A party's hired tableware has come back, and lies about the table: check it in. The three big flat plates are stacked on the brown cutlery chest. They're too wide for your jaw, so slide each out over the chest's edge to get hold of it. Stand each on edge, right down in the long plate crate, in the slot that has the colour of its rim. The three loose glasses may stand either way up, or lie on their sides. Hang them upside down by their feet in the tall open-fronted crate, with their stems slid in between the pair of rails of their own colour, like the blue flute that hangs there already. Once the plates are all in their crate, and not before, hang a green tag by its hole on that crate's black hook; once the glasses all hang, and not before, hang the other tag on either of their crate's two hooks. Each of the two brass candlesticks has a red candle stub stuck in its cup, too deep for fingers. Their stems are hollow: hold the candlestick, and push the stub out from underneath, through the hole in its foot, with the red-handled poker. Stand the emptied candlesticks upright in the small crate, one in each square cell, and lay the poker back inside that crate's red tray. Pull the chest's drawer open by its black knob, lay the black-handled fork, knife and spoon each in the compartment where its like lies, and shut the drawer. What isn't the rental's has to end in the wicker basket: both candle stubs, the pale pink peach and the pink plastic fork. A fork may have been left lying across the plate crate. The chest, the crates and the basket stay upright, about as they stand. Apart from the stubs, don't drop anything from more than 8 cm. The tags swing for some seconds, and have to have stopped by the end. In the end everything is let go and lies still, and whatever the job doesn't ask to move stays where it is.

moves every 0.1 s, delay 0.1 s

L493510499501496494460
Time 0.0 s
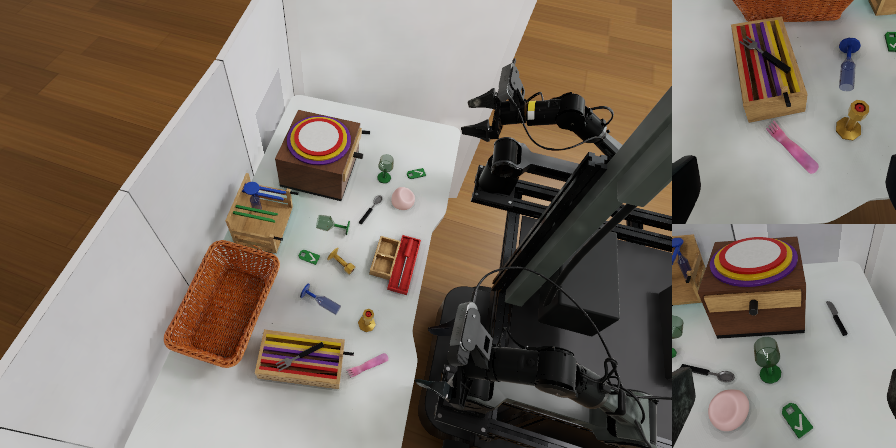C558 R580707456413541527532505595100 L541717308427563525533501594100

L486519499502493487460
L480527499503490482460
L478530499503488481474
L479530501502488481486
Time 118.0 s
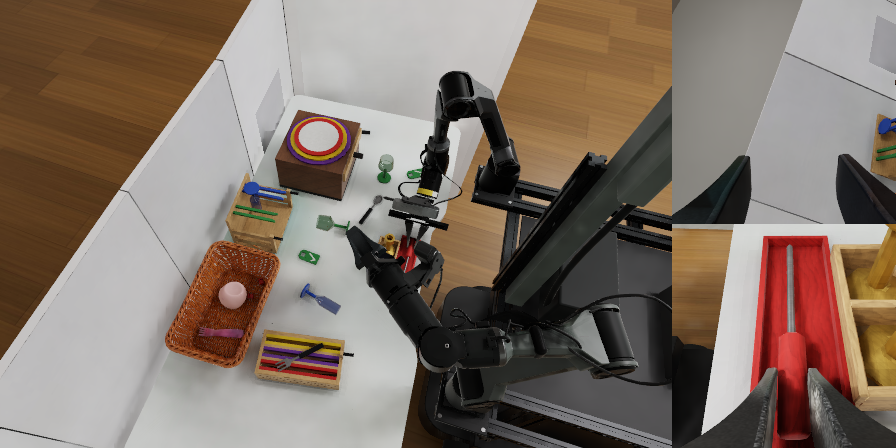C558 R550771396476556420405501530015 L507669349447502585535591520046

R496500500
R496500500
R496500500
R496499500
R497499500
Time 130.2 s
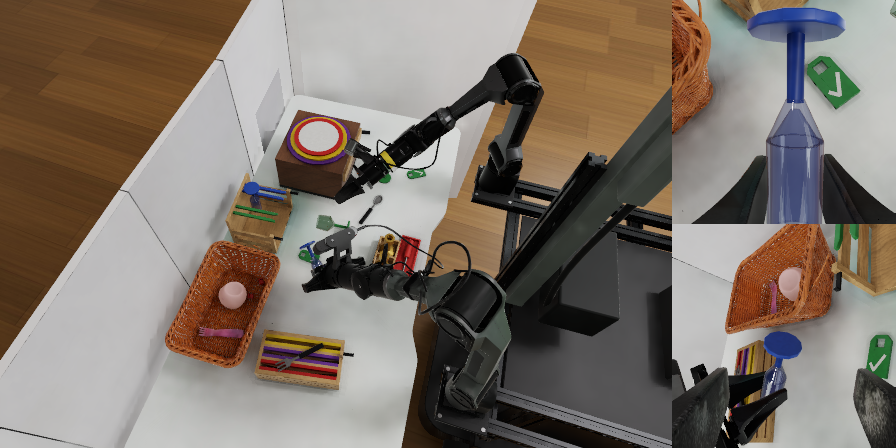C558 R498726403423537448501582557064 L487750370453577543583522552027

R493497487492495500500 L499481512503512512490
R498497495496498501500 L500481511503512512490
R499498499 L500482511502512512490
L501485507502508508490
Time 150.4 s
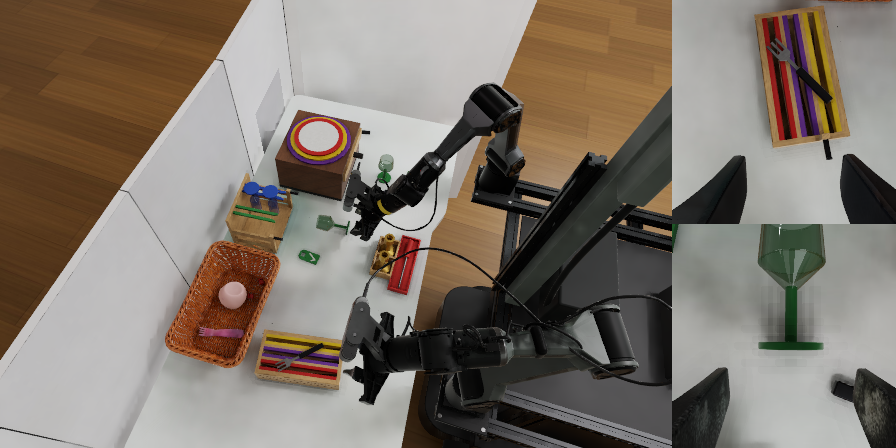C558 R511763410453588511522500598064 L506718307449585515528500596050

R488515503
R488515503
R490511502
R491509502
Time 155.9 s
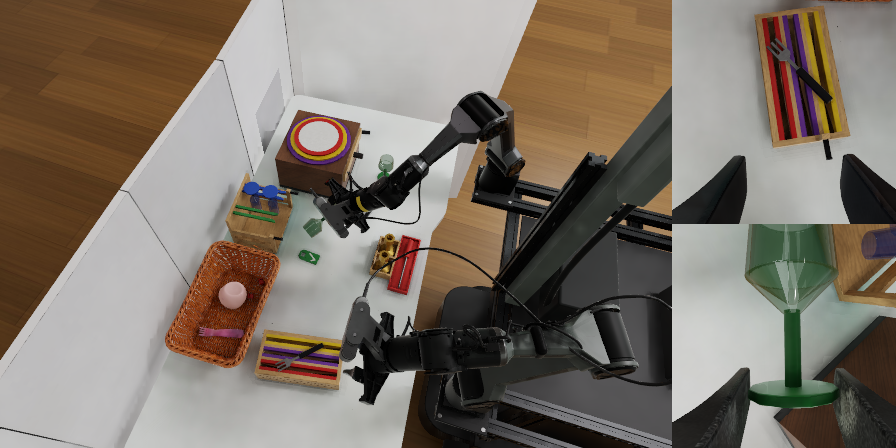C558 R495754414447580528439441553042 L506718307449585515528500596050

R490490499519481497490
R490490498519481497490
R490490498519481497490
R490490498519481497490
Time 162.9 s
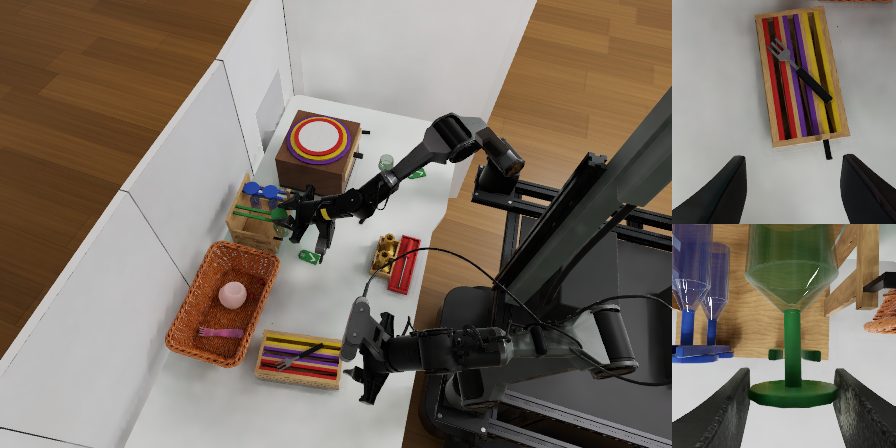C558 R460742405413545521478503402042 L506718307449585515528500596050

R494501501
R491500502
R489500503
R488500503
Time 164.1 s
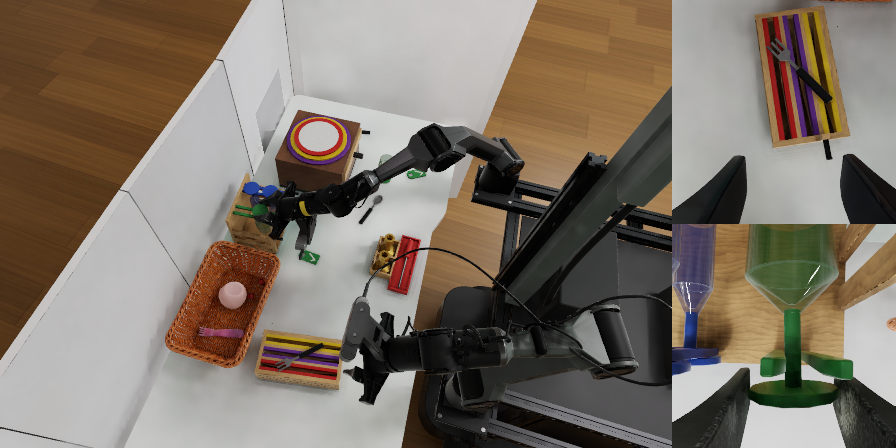C558 R447743408413545521478503403042 L506718307449585515528500596050

R490501503
R492501503
R493502502
R493504502
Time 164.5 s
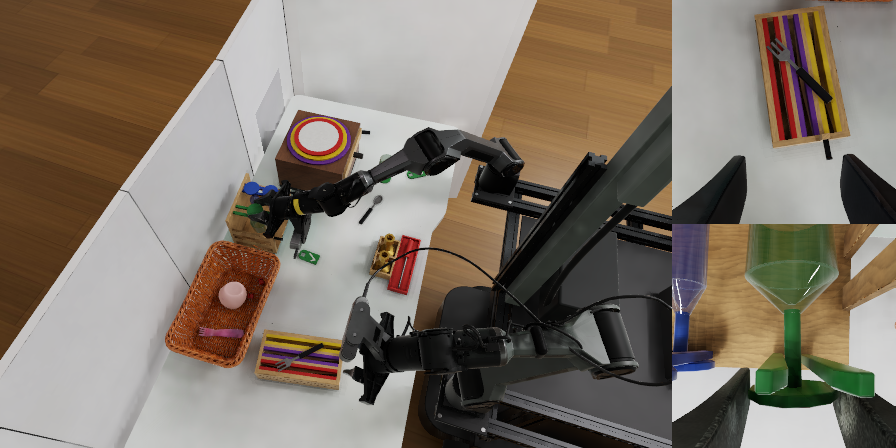C558 R443743409413545521478503403042 L506718307449585515528500596050

R493505502
R496504502
R498502501
hold
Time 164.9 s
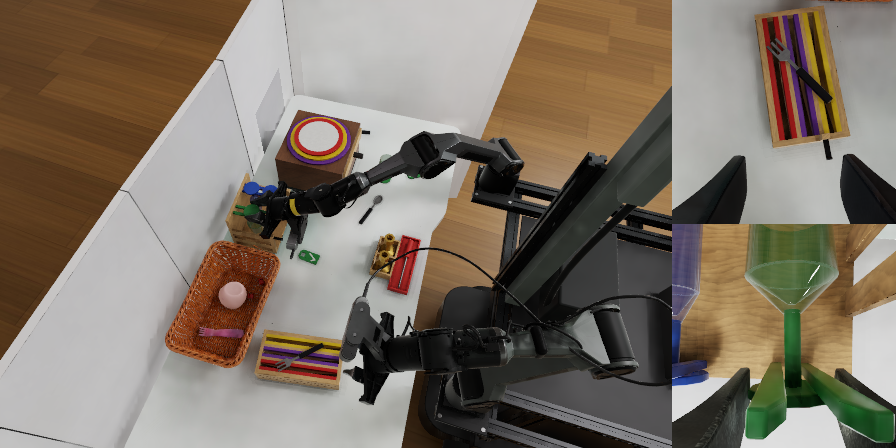C558 R441745410413545521478503402042 L506718307449585515528500596050

hold
hold
hold
hold
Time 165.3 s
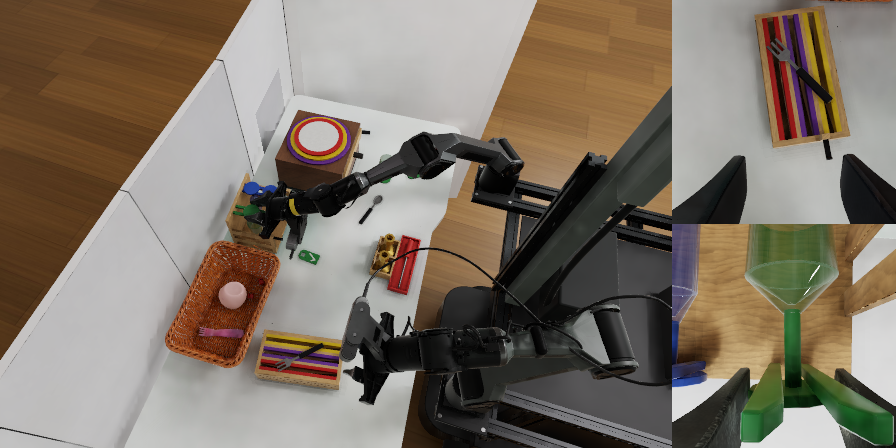C558 R441745409413545521478502402042 L506718307449585515528500596050

hold
hold
hold
R500500500500500501514 L500500500500499499514
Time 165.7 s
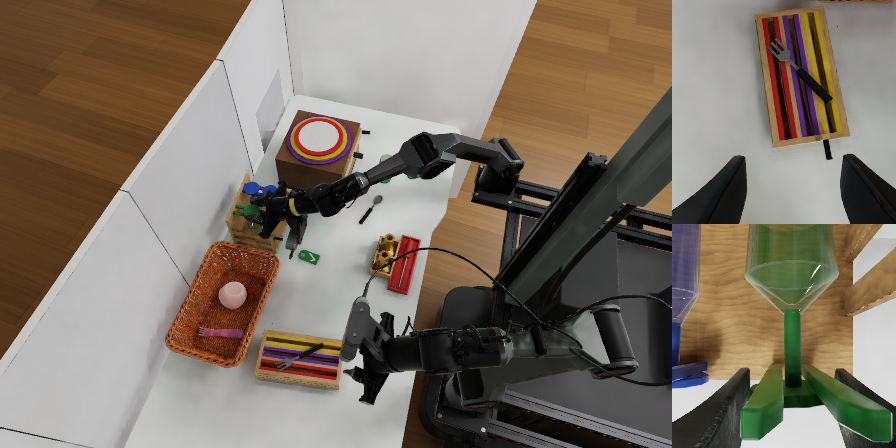C558 R441745410414546521477501403042 L506718307449585515528500596050

R500500500500500501514 L500500500500499499514
R500500500500500500513 L500499499500499500507
hold
hold
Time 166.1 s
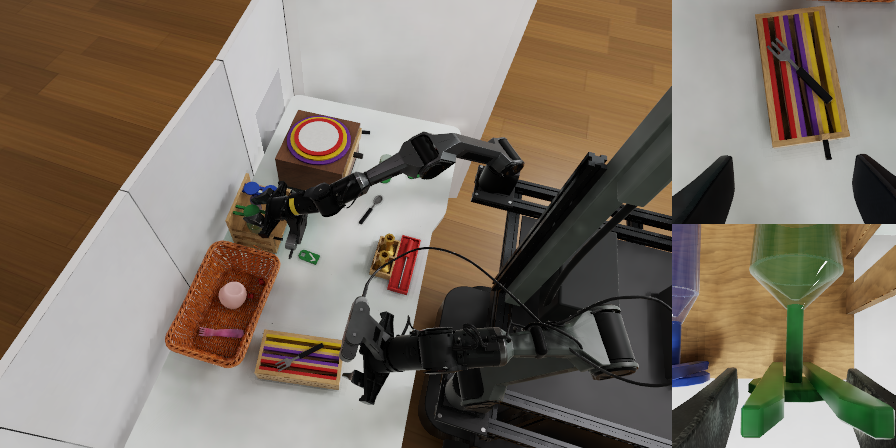C558 R441745410413545521477501403055 L506718307449585515527500596063

hold
hold
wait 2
R507487497498500500500
R513473495497500500500
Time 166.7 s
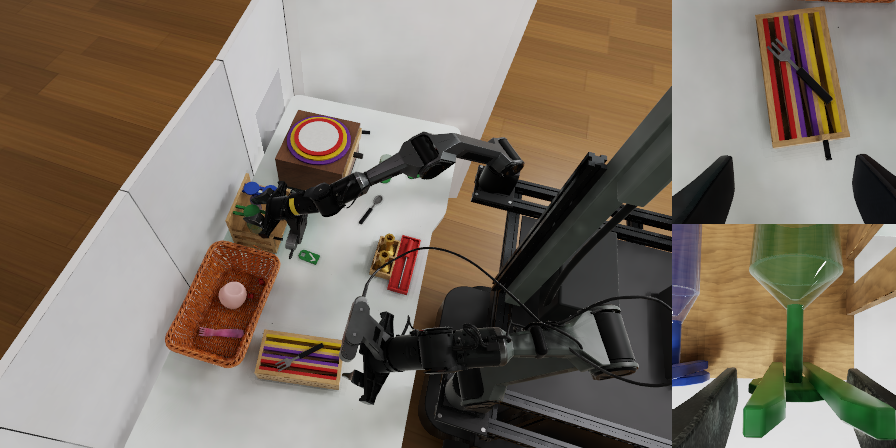C558 R441745410414546521477502403055 L506718307449585515527500596063

R511474494497500500500
R513471498492502500500
R516474501487503499500
R521478503481505498500
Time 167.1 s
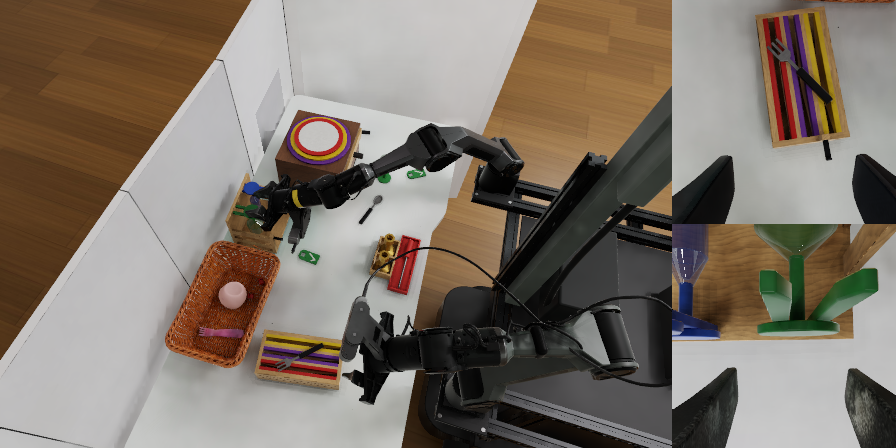C558 R445737410414547520475497403055 L506718307449585515527500596063

R522479502477506498500
R521482503474507498500
R521484504474508498500
R522485503474508498500
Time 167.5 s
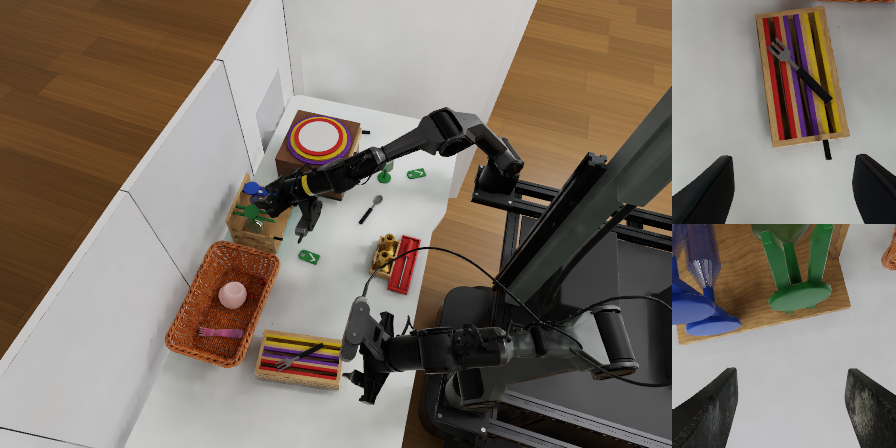C558 R452731411418554516467477409055 L506718307449585515527500596063

R523486503474509498500
R523486502474509498500
R523486502474510498500
R523487503474510499500
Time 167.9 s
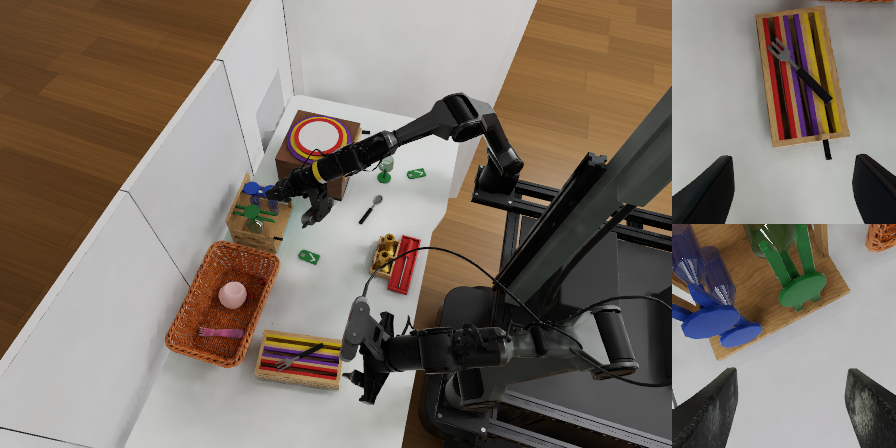C558 R460727413421561510456456422055 L506718307449585515527500596063

R523487503474511499500
R521488503476511499500 L500497515505499496500
R519488503477510499500 L499493530510498492500
R515490502482508500500 L499492533511497491500
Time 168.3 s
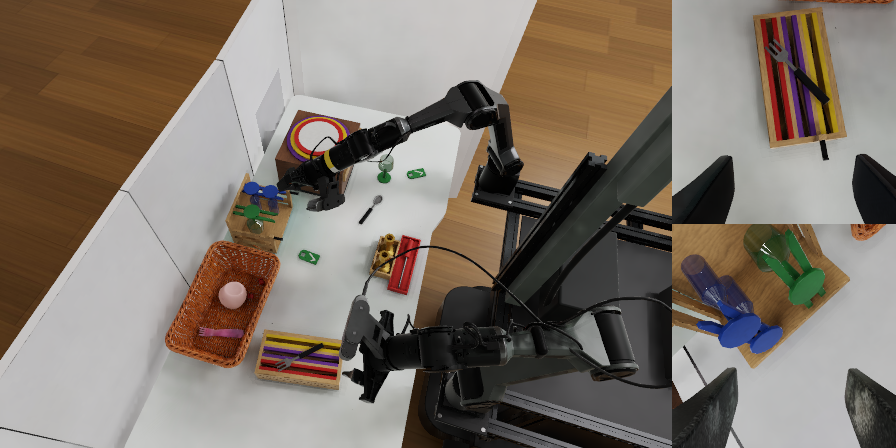C558 R468724415424565504445440441055 L505717309450585517527497596063

R515490502482508500500 L500492536512496490500
R515490503482509500500 L500492539513495489500
R514491503483508501500 L500492537512495489500
R514491503483509501500 L501491538512494489500
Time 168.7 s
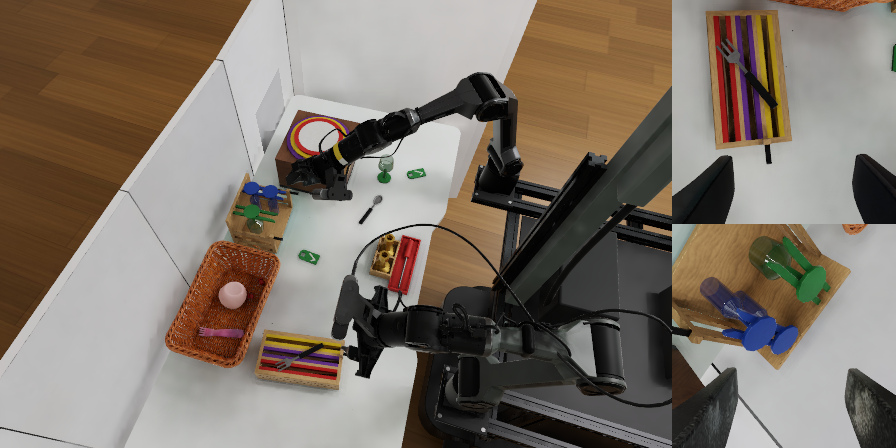C558 R474723416426567500439433458055 L505713321458587526523482596063

R514491504483509501500 L502491541513494488500
R514491504483509500500 L502490542513494489500
R514491505483509500500 L502490543513494489500
R514492505483510500500 L503490545513494488500
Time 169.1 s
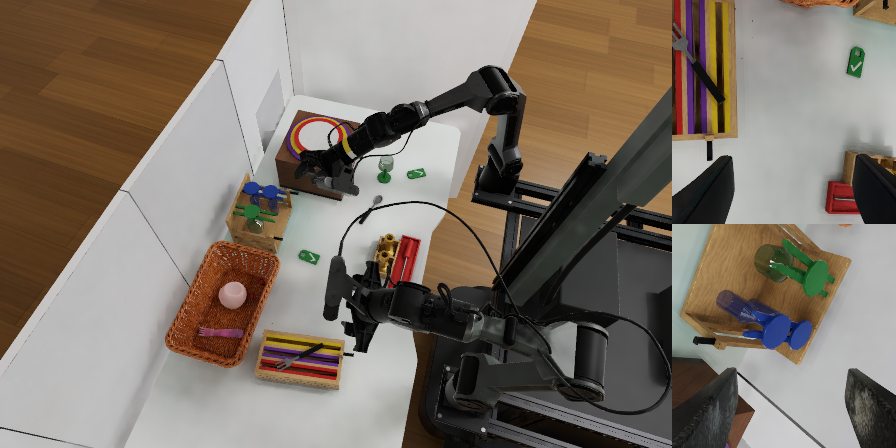C558 R479721418427568497434429475055 L504710333466588534514469594063

R514492505483510501500 L503490544512494488500
R513493506483510501500 L504489545512494488500
R513493506484510501500 L504488546512493488500
R513493507484510501500 L504488546513493488500
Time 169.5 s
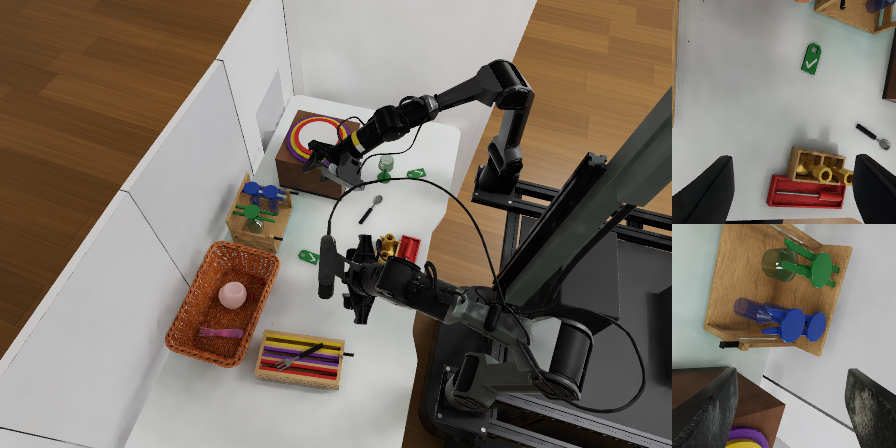C558 R484720420428569494431427494055 L504707347474586543504457590063

R514494507484511501500 L504488546513493488500
R514494507484511501500 L504487546512494488500
R513495508483511501500 L504486547512494488500
R508495505488508502500 L504491533509496491500
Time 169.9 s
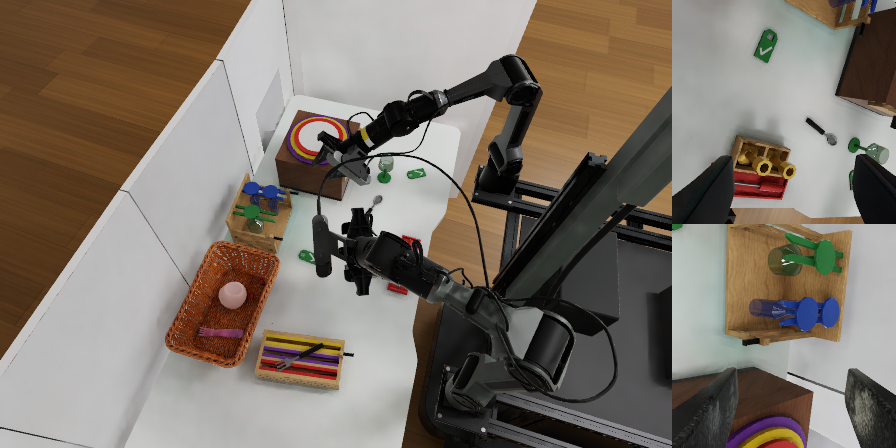C558 R490720423428569492431429512055 L504703361480583552492446584063

R508495506488508502500 L505492533508496491500
R510496507487509502500 L504490537509495490500
R512496509486511502500 L504487544511494489500
R508496506489508502500 L504490533509496491500
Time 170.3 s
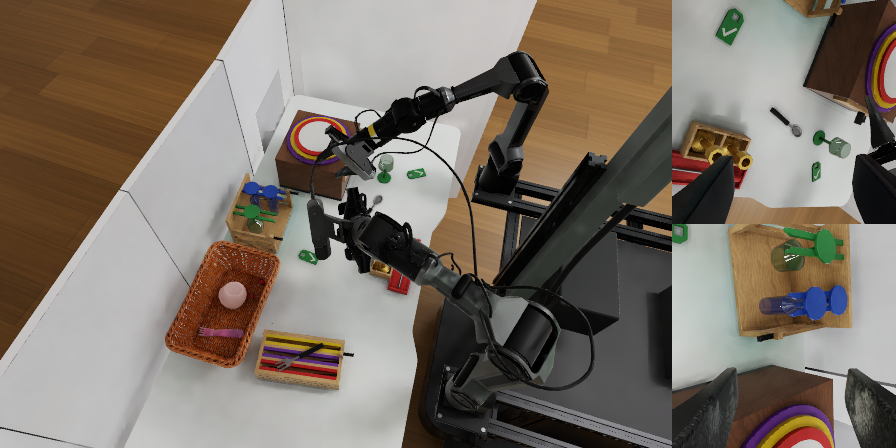C558 R494720425428568490432432527055 L505700372485580558482440578063

R508497507489509502500 L504489533509496492500
R510497508488509502500 L503487538510495491500
R513498510486511502500 L503485545511494490500
R508497508489508502500 L503489534509495492500
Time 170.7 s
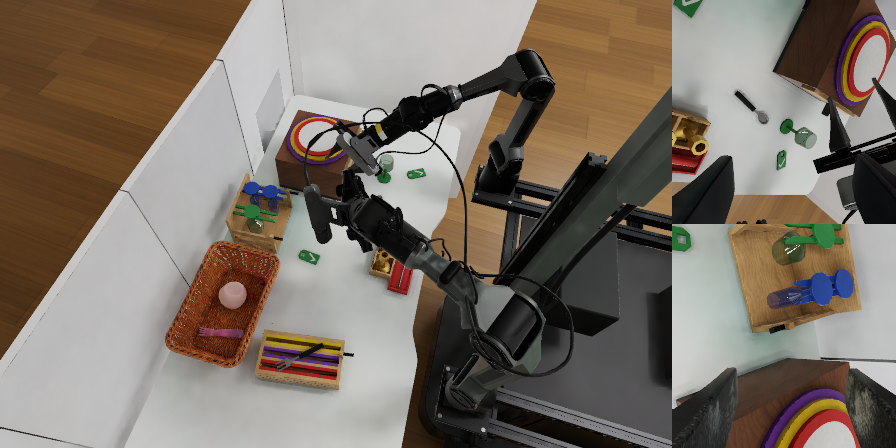C558 R498720427427568489435436540055 L505696383489576564473436572063

R508498508489509502500 L503489534509495492500
R510499509488510502500 L503487537510495491500
R513500511487512502500 L503483544511494489500
R508499509490509502500 L503488533509495492500
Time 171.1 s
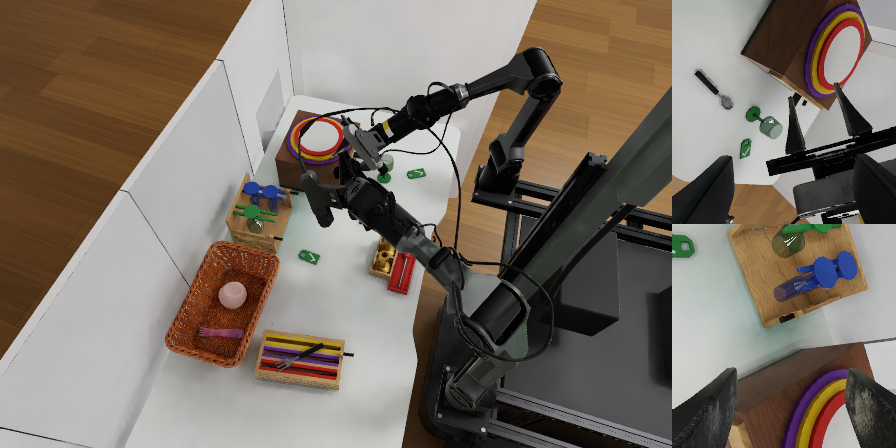C558 R502721429427567489439442553055 L506693394492572569463433565063

R508499510489510502500 L504488533509495492500
R510501511489511502500 L504486537510495491500
R513502513487513502500 L505483544512494489500
R509501510491510502500 L504488533509496492500
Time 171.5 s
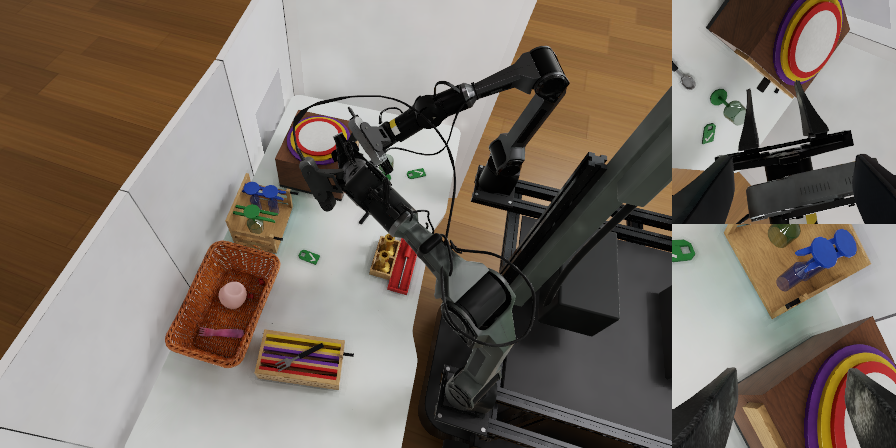C558 R506723432426566489445449565055 L506690405494566575454432556063

R511503512489512503500 L504493519506497495500
R516506516486515503500 L502496508503499498500
R521510521483519503500 L502496504
R523512523482521502500 L502496504
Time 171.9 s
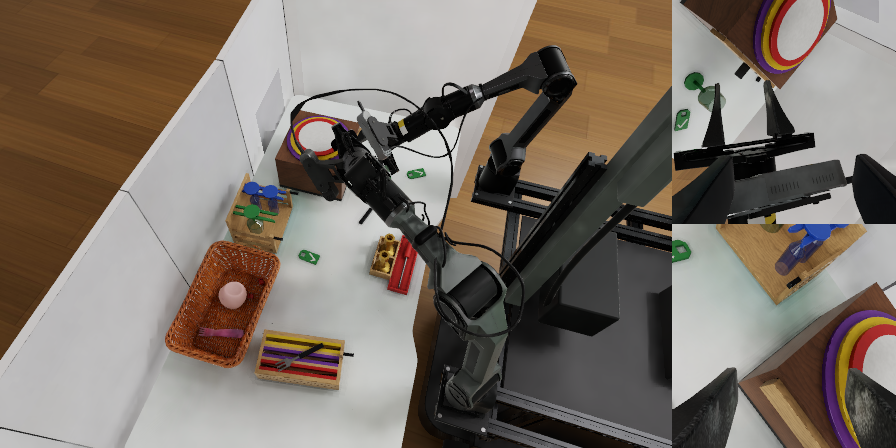C558 R511725436425565492454457578055 L506689411494563578449431552063

R524514523482522502500 L502497504
R525515524483522502500 L502497503
R525516523485522502500 L501498502
R522515521487520502500
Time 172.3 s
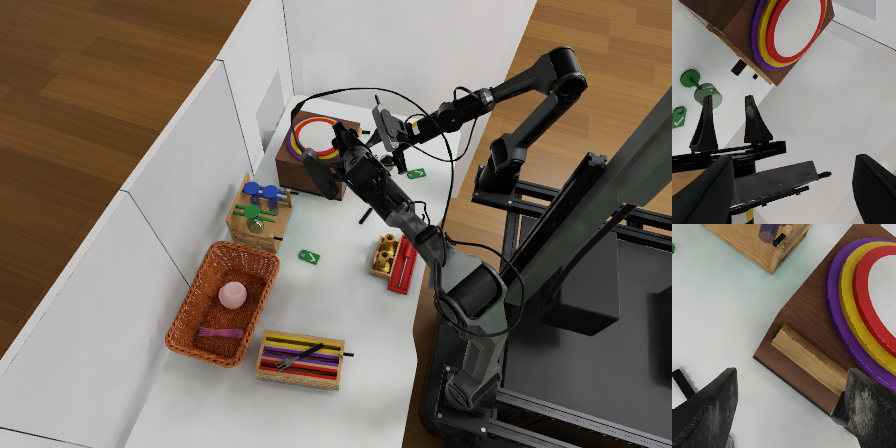C558 R520731442424565497473473593055 L507688411495562578448431551063

R518512519490517502500
R514509516492514502500
R511507514494512502500
R509506512496510502500
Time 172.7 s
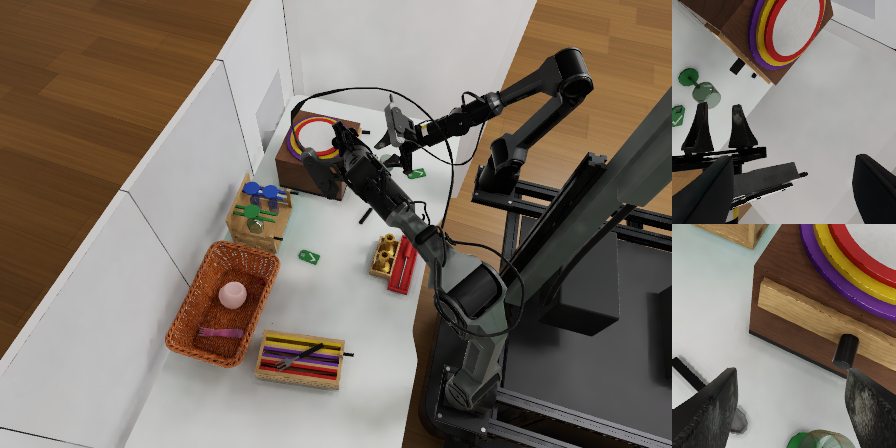C558 R527736447424565502489484598055 L507688412495561579448431551063

R508504510497509502500
R506503509497508501500
R506503508498506501500
R506503508498505501500
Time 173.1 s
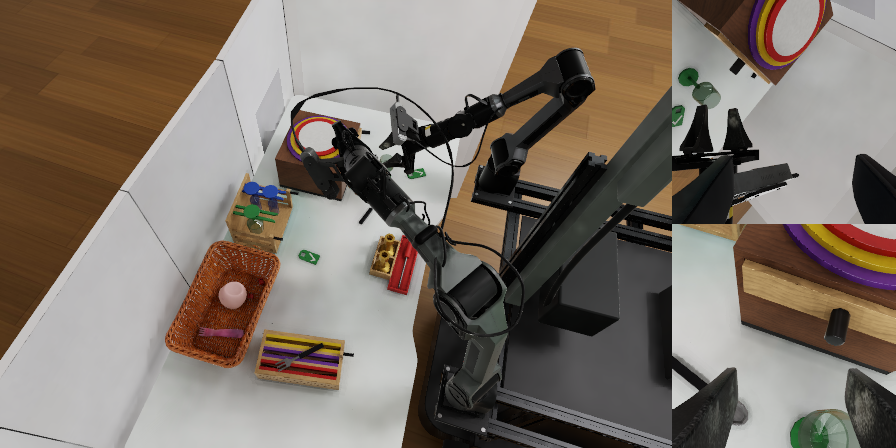C558 R529738449425565506498489599055 L507688412495561579448431551063

R506504508499505501500
R504502507499505502500
R502500506501503502500
R501498505
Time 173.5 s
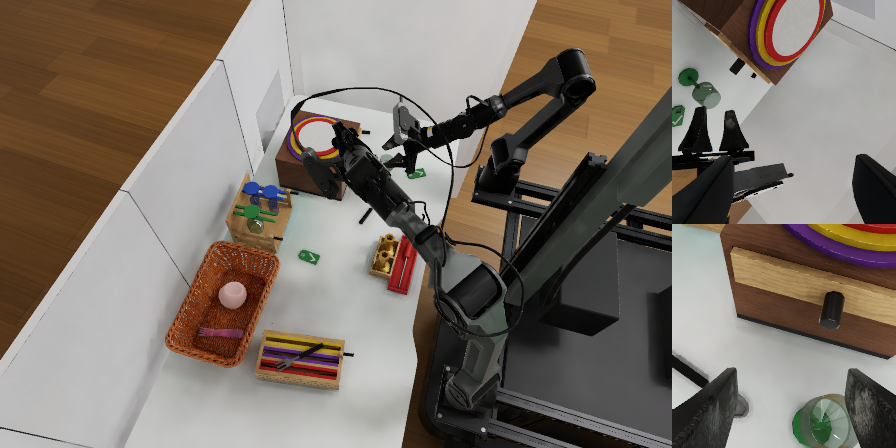C558 R531740450425566507502492600055 L507688412495561579448431551063

R500498503
R500498503
R500498503
R500498502
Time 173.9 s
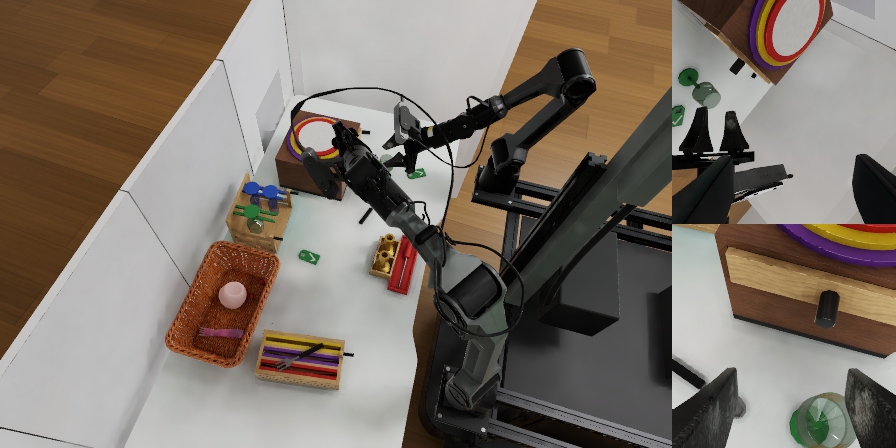C558 R531740451425565508503491600055 L507688412495561579448431551063

hold
hold
hold
R509510505497506499500
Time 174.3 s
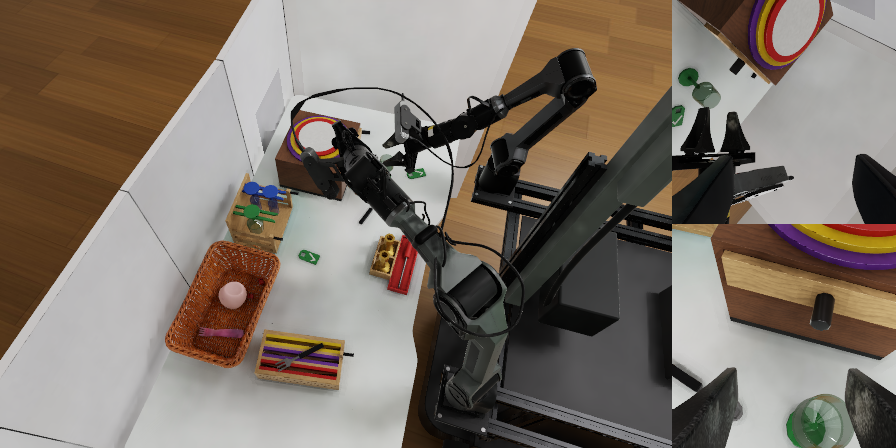C558 R531739451424565509504491599055 L507688412495561579448431551063

R516517510495510498500
R520520512493513497500
R513514509493511498500
R511511507495509498500
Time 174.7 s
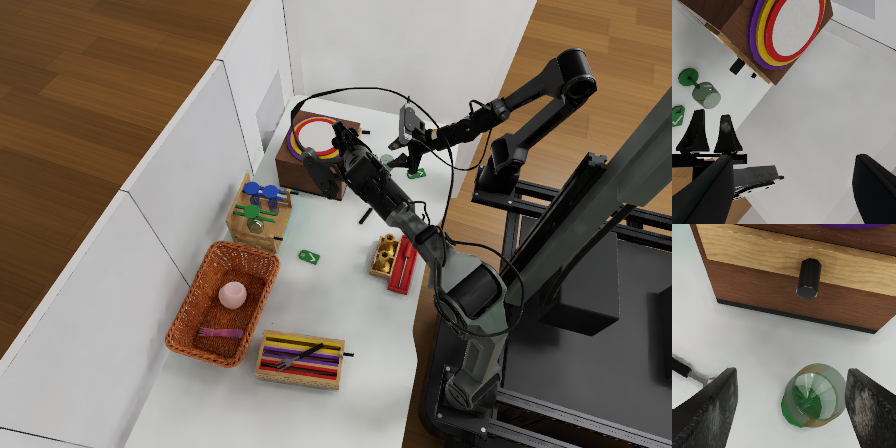C558 R536744454427567513512494599055 L507688412495561579448431551063

R509510506496508499500
R510512506496508498500
R509511505496507498500
R508511504496506498500
